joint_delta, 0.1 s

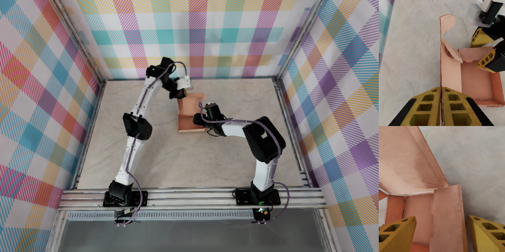R joints 30 109 56 8 -2 37, 409 -63 48, 60 39 -70, 6 -89 -44, 63. L joints -21 152 166 -81 32 62, 495 26 162, 11 -60 -79, -99 -5 -11, 1. Camera -162 0 963, 50 0 -86, -1 -100 -1

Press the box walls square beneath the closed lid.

R521511542444552494494 L499500503501499496499
